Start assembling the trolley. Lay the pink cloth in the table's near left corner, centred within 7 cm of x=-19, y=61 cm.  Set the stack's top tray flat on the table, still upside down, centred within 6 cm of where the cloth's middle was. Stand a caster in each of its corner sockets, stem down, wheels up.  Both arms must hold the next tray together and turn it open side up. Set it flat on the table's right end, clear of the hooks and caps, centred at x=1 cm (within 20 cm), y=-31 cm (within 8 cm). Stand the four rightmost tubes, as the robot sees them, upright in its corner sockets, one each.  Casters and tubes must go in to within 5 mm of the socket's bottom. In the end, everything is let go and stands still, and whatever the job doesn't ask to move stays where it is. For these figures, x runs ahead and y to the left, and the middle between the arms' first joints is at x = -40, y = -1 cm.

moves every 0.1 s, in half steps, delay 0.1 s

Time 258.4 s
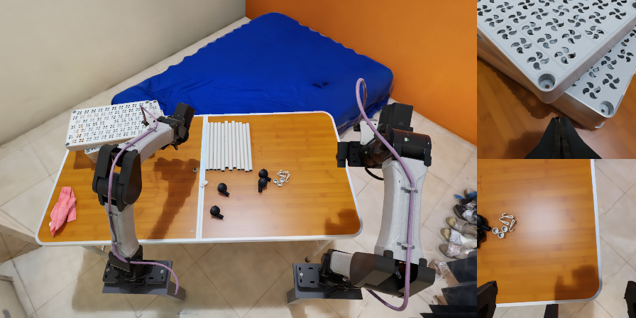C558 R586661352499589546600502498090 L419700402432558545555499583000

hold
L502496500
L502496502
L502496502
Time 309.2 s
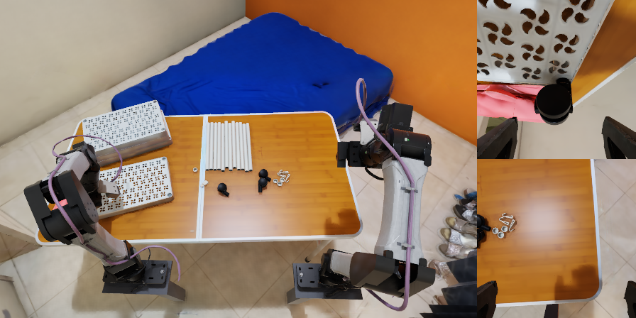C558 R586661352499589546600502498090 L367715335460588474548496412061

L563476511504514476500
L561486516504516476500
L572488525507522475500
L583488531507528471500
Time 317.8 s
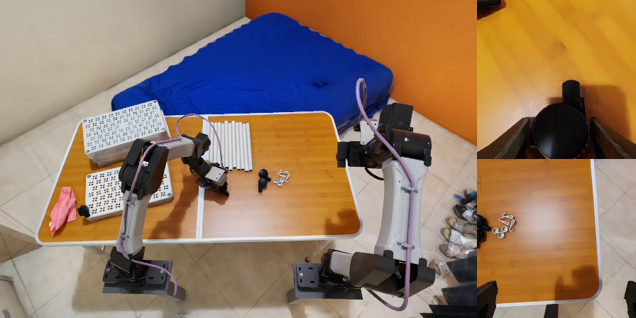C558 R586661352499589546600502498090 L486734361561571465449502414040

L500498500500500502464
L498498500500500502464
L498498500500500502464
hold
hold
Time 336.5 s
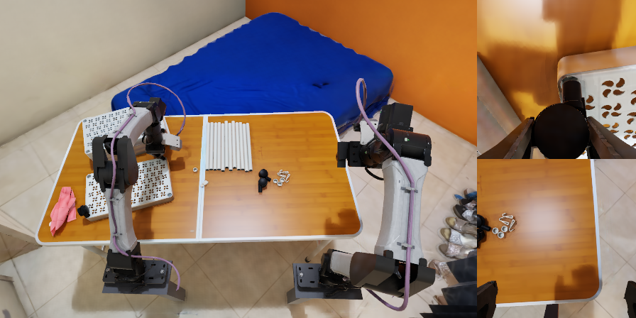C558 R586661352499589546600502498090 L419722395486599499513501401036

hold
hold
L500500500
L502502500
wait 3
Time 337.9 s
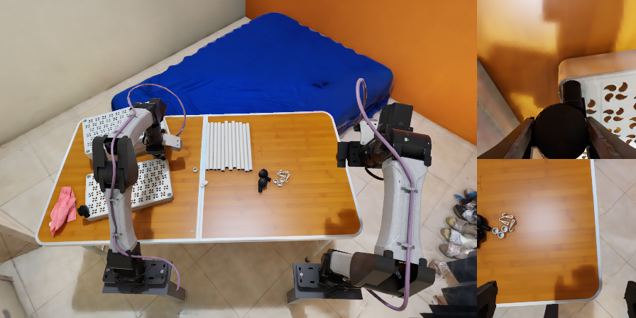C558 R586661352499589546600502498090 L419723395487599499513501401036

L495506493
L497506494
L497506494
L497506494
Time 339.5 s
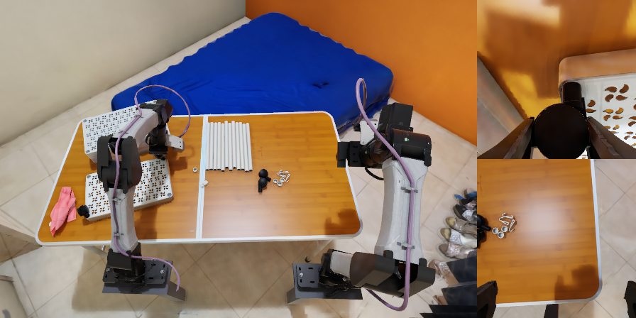C558 R586661352499589546600502498090 L419723395475597500513503401036

L491510489488496543490
L493508491490496537490
L493506491491496529490
L495506493492498519490
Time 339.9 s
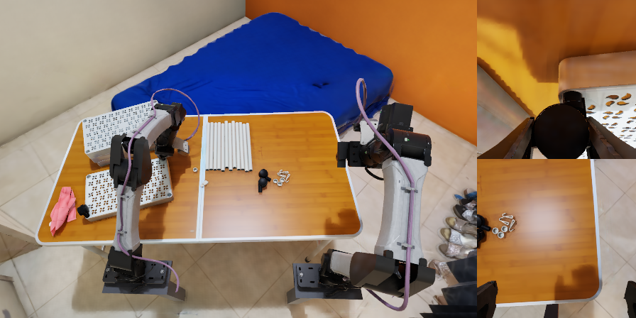C558 R586661352499589546600502498090 L421724395457590497513502401036

L496510496495498514490
L498512498495498508490
L498514500495500506490
L496514500494498503490
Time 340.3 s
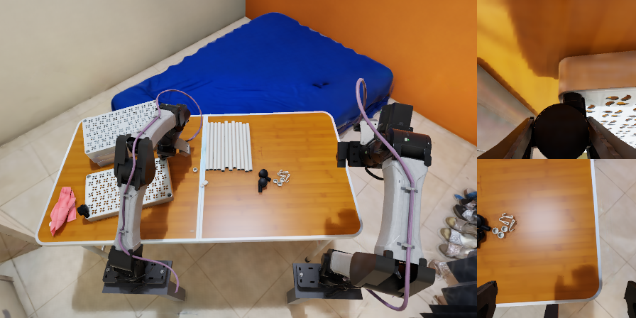C558 R586661352499589546600502498090 L421724395453588496513502401036

L496514500
L496514500
L498514498
L498512498
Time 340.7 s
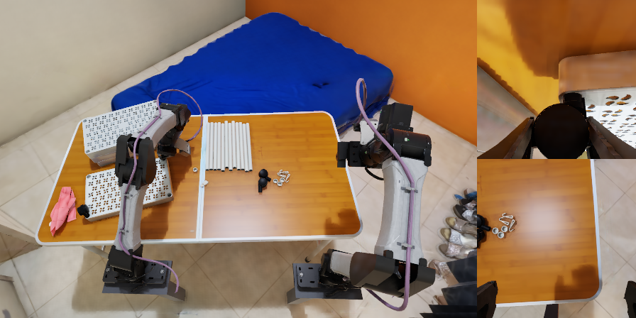C558 R586661352499589546600502498090 L421724395452588495513501401036

L498512498
L498512498
L498512498
R477518508495502506472 L498510498498500502526
R454536517491506511472 L498508496496500502526
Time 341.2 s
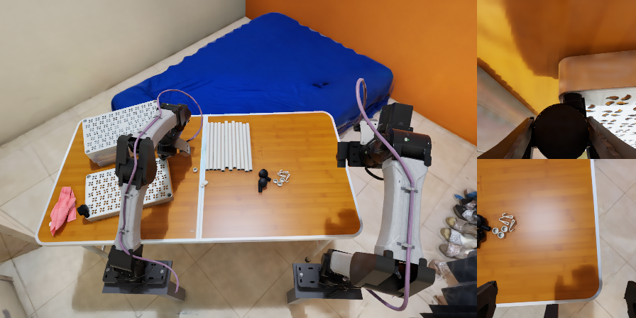C558 R586661352499589546600502498083 L421724395452587495513501401037

R439552524486508515486 L498506496496500502524
R435560527484510514500 L498492496
R439562528483510512500 L500476496
R439560526485510511500 L502470496500500500500
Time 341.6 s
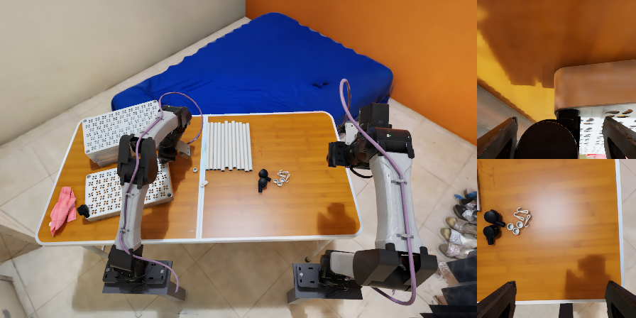C558 R576668354493592539600509498062 L421727395451587492513499401062

R437560526483508508500 L504460496
R435560524483510506500 L508452497
R435560524483510504500 L512446497
R435562522482510502500 L515450495
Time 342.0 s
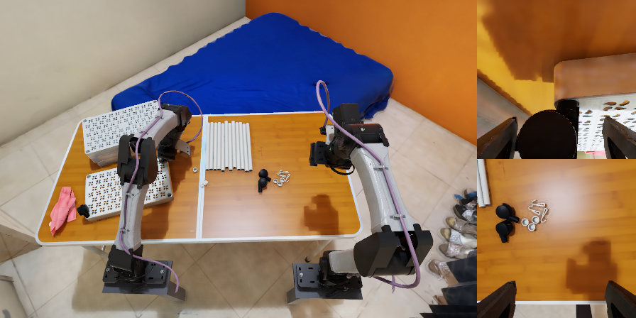C558 R566676357489594532599513496062 L421726395451587492514499401062

R437564522482512500500 L515454495
R437564522482512500500 L515456495
R436562520482514498500 L514458499
R436562518482514496500 L514462499500500500500
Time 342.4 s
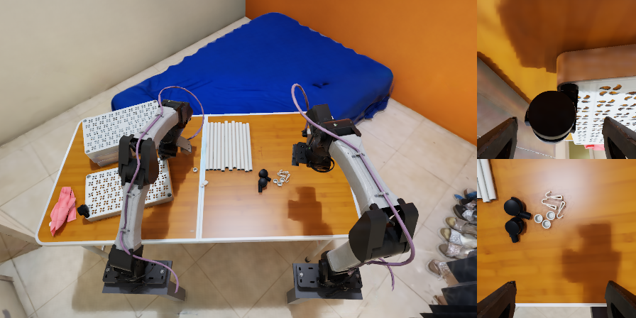C558 R554686360488597521599514492062 L423721395451587493514500401062

R438558518482514496500 L516466500
R437554522484516494500 L515458471502498496500
R437550524487518493500 L514448445507494491500
R435548522487516491500 L514438427511492487500
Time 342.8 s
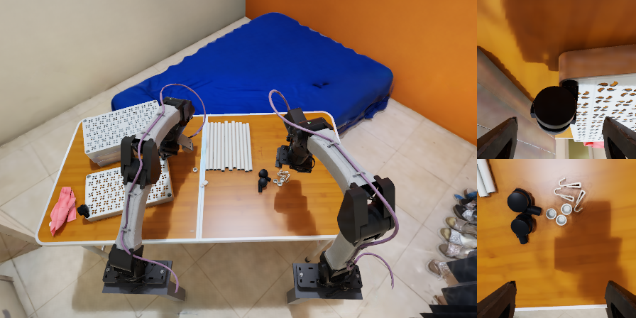C558 R543697362491599510598511486062 L424720394451587492514498401062

R435550522489516491500 L512418445522486478500
R437550524491516491500 L510420461527482473500
R437552526491516491500 L507434469527478471500
R456538520495512491500 L506450481521484476500
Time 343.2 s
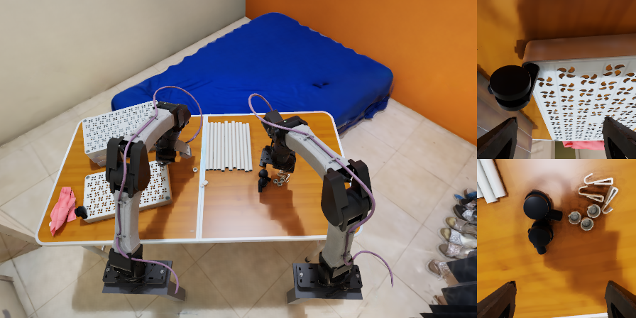C558 R532705366494600504598507480062 L425713383458591492520500402062

R469550511495508491500 L500452484523482476500
R482564500493504491500 L497450486523480474500
R484576498491502489500 L496448479525478472500
R488564495493500489500 L494436479530474467500
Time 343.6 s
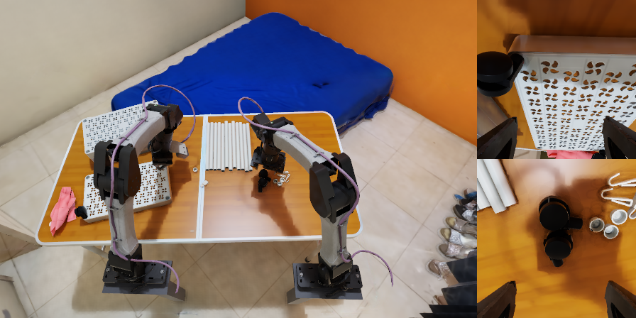C558 R526712369495600502597505477062 L424711378468594492529502404062

R497542492495500491500 L494434475532470463500
R503520490497500492500 L495434471534468459500
R505512492497500494500 L495436471536466459500
R505512490497500494500 L499438472536466459500
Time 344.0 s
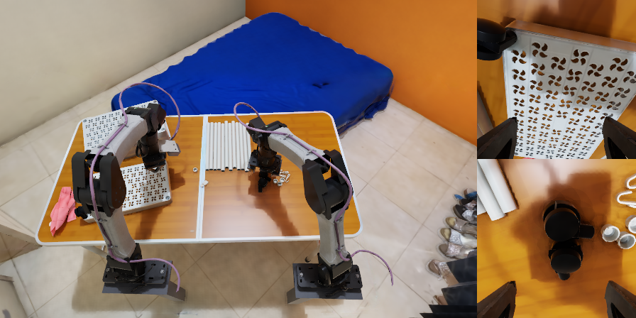C558 R524717369496600502597504477062 L421706372483599498545506411062

R507512489495500493500 L500438476537468458500
R505512488495498493500 L500438476537468458500
R505512488495498493500 L498438476539468458500
R505510490494498495500 L501438474538468460500
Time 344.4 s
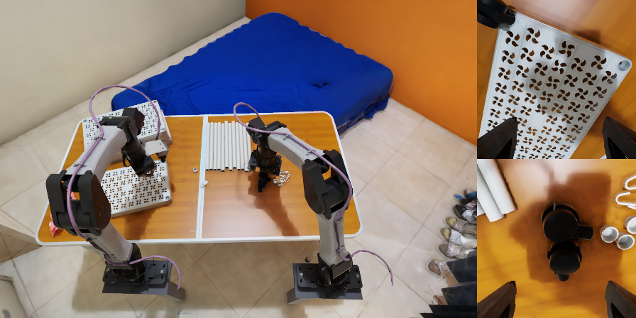C558 R524718369497600502597503477062 L418700364501600508562506422062

R505506492 L501438474540468460500
R505502494 L500436476540470462500
L498436476542470462500
L500438478542472466500
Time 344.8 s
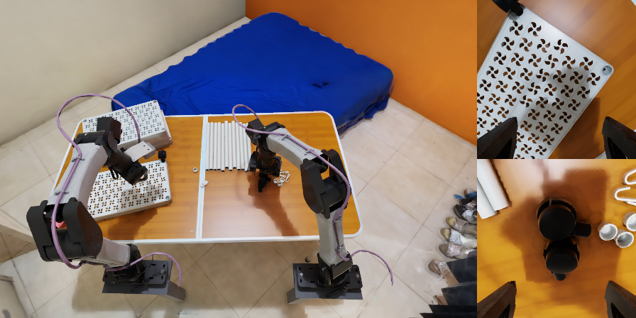C558 R525719368499600500597501477062 L415695357515596522576503435062

L502442482539474468500
L505446488535480473500
L503452494532486481500
L502460496527490487500
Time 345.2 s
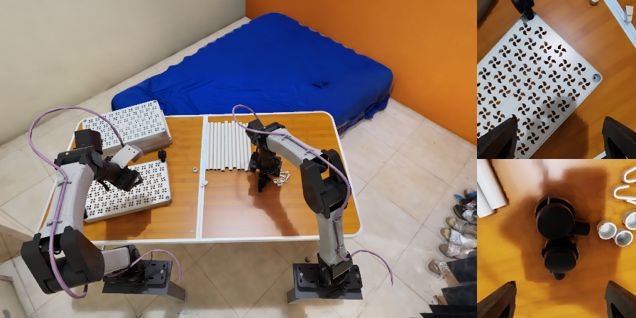C558 R525719368499600499597500477062 L413691352523590537586499448062

L500462498525492491500
L498464498525492493500
L496464498525492494500
L496464496524492496500
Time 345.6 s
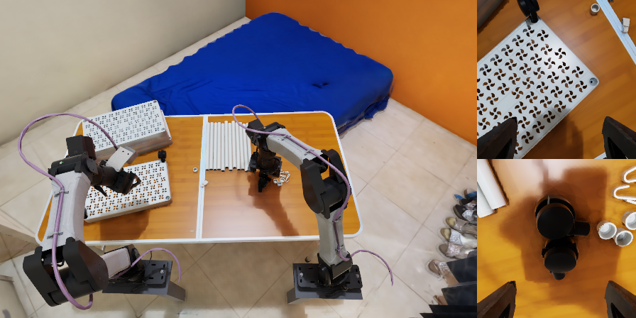C558 R525719368499600499597500477062 L413689350525587542588497453062

L496464500522494496500
L500466504520498498500
L501470506518500500500
L505472509518502500500
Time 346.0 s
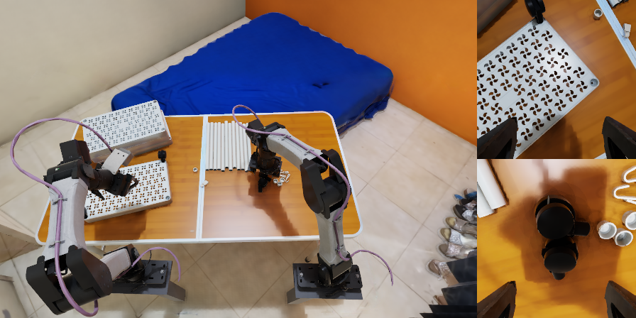C558 R525719368499600499597500477062 L411688348524585546590497458062

L505474509518502502500
L503472508518502502500
L503472508518502502500
L503474508514502501500
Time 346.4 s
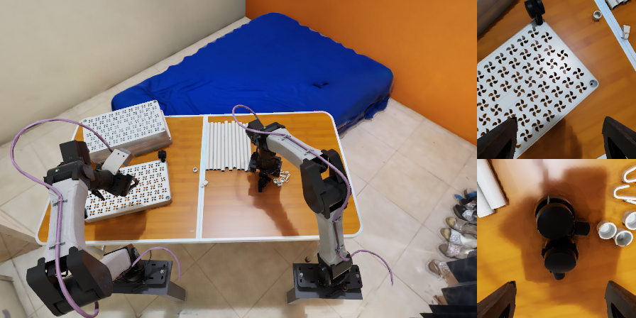C558 R525719368499600499597500477062 L412688348525585547590497458062

L501484506510502501500
L500494504
L498496504
hold
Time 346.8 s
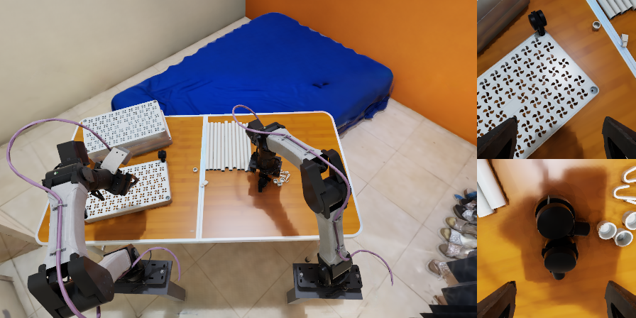C558 R525719368499600499597500477062 L412685349525582552590500457062

hold
hold
R496510502504502500500
R494522503506502503500
R496530504506504503500
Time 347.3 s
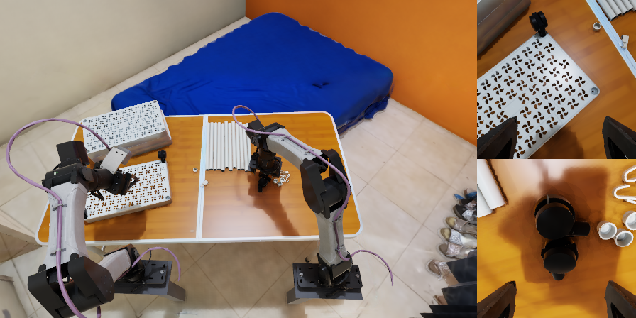C558 R525720367500600499597500477062 L412685349525582552590500457062

R493528505506504503500
R491530509508502503500
R491536509506502503500
R491530509506502503500
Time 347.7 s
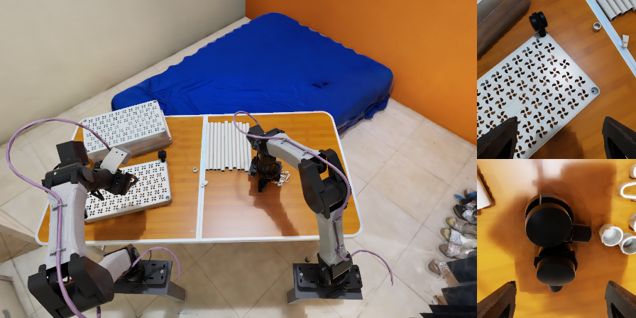C558 R526725367499600500597501477062 L412685349525582552590501457062

R491530509
R491530509
R493532505
R493528505
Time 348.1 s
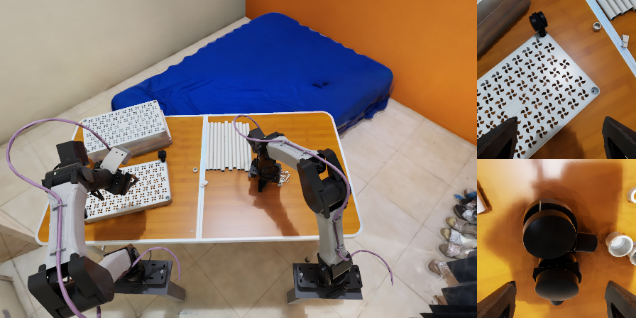C558 R525728367498600501597502477062 L412685349525582552590501457062

R496526502498502498500
R496526500
R498528498
R498526498
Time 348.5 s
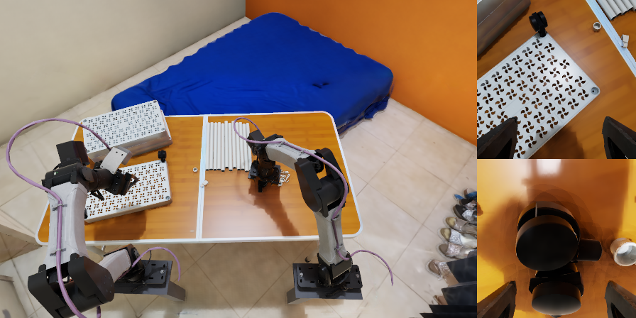C558 R525731367499600501597501477062 L412685349525582552590501457062

R498520498
R496516500
R496512502
R496510502
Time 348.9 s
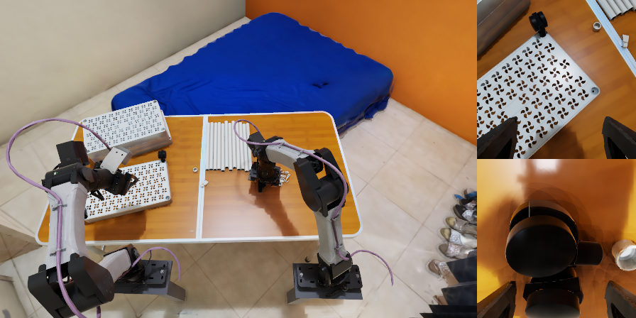C558 R526733366499600500597501477062 L412685349525582552590501457062

R496510502
R496510500
R496510500
R496506502
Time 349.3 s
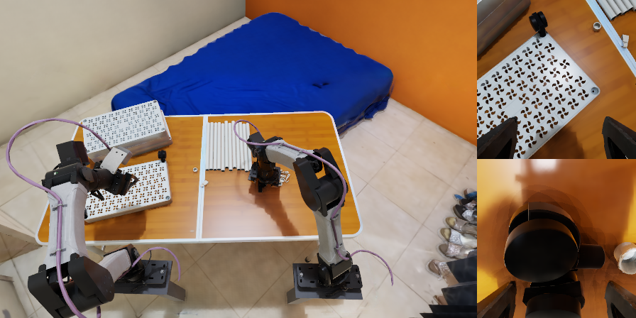C558 R526734366499600500597501477062 L412685349525582552590501457062

hold
hold
hold
hold
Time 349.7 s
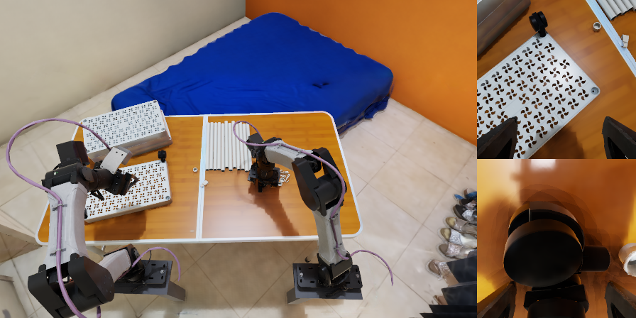C558 R525735366499600500597501476062 L412685349525582552590501457062

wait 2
R500498502498500500460
R500498502498500500460
R500496502498500500460
R500496500500500500464
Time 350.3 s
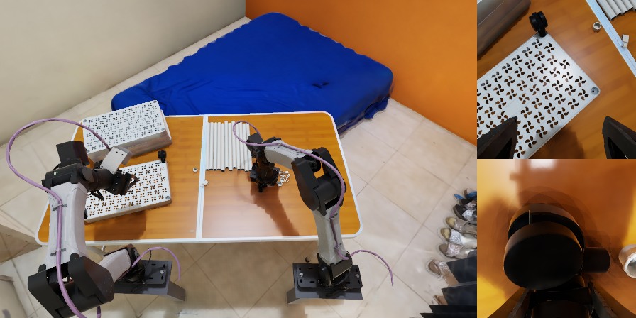C558 R525735367499600500597501476037 L412685349525582552590501457062

R500496498500500500464
R500496498500500500464
hold
hold
hold
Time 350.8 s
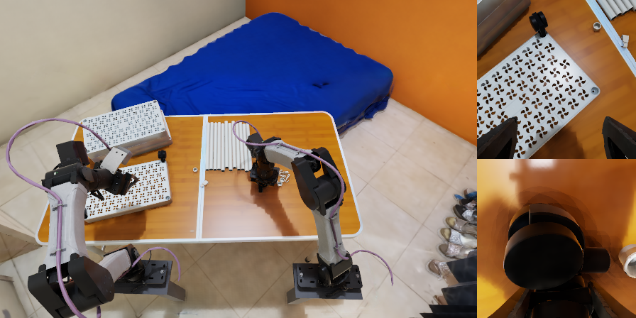C558 R525735367500600500597500476037 L412685349525582552590501457062

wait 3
R495460491498490500490
R490424481494480497490
R466424480498466500490
R445436484504452502490
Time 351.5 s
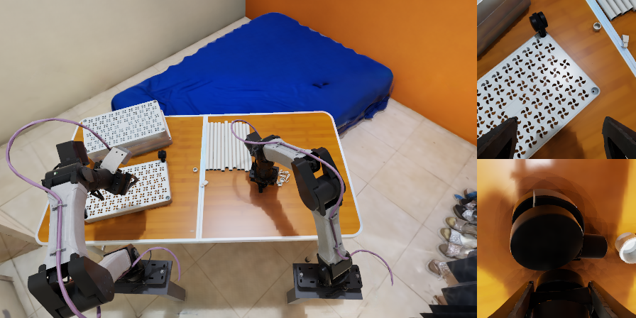C558 R524731365501600497598499480037 L412685349525582552590501457062

R438462478504446502490
R438482474502444502490
R442490476500444500490
R442496478500444500490
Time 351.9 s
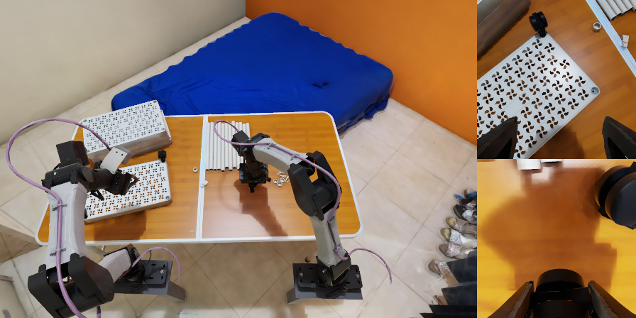C558 R514725362500600500600500505037 L412685349525582552590501457062

R440504480498444498490
R440512476496444498490
R442516474496444496490
R443514472496444496490
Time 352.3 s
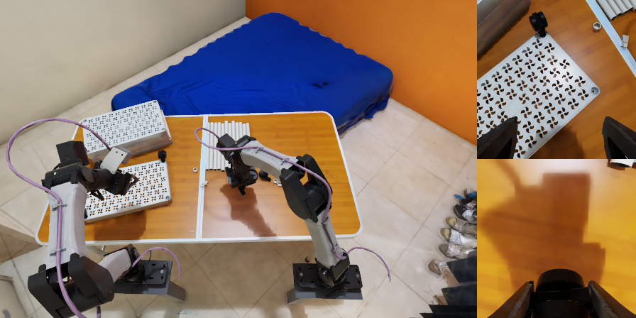C558 R503723359499600500595501532037 L412685349525582552590501457062

R440510474496444498490
R440510474496442498490
R440512474496442496490
R443514470496442496490
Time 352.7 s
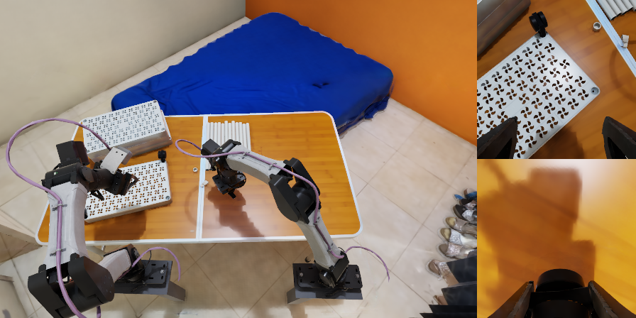C558 R492723355499600500582501557037 L412685349525582552590501457062

R441514470496442496490
R443514468494444495490
R438514476498446498490
R440516480498452498490
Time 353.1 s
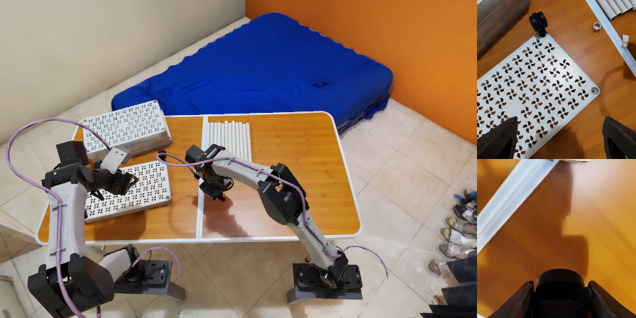C558 R482724351499600500566500575037 L412685349525582552590501457062

R453518485498460498490
R471530489498472498490
R489540491496482496490
R497546494496488496490
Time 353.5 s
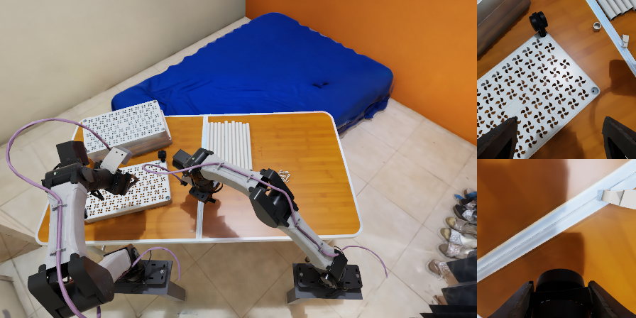C558 R472724349498600501550500587037 L412685349525582552590501457062

R494548495496490496490
R492544497498492498490
R492542495498492498490
R492538497498492500490
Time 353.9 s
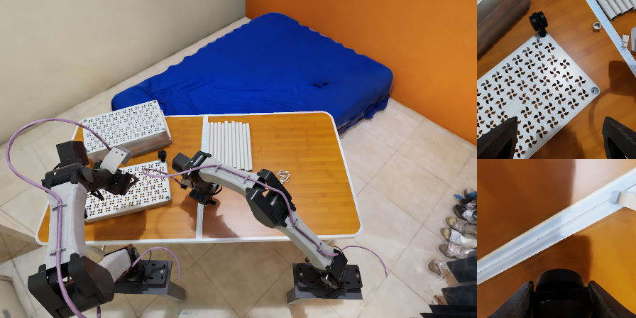C558 R472728348500600500546500589037 L412685349525582552590501457062

R492540497498492500490
R494542495498494498490
R496540496496494498490
R501534494496496498490
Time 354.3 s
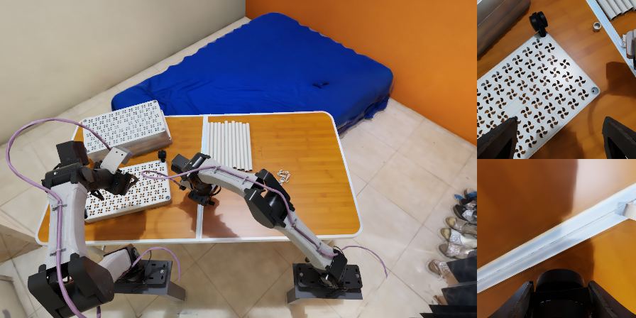C558 R470730348499600501545500589037 L412685349525582552590501457062

R500530496496496498490
R500526496
R502524496
R502524496
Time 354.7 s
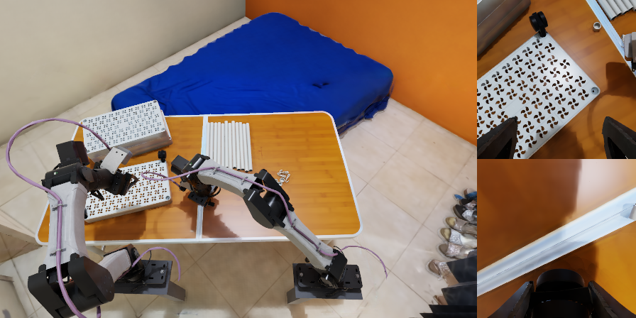C558 R470731348499600501545500589037 L412685349525582552590501457062

R502522496
R502518496
R500510498
hold
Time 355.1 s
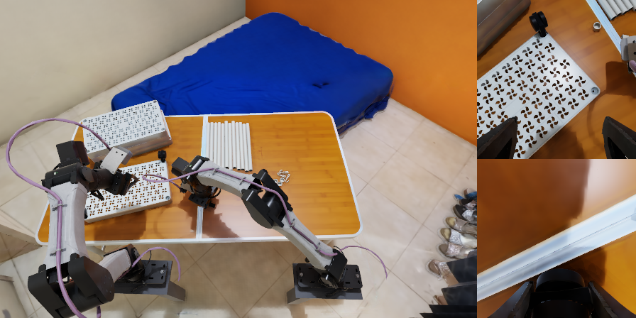C558 R471734348500600500543500590037 L412685349525582552590501457062

hold
hold
R500498500500500500518 L510506501500510500500
R500498500500500500518 L520512502500520500500
R500498500500500500517 L530518503500528502500
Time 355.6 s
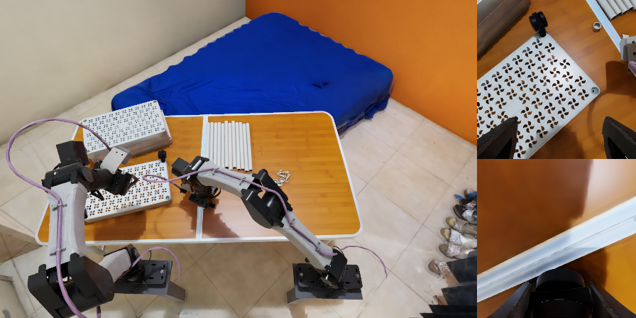C558 R471735348500600500543500590045 L412685349525582552590501456062

L538520502502534500500
R500490500 L552528501502544498500
R500482500 L560540500502552496500
R500462500 L568550501501556494500
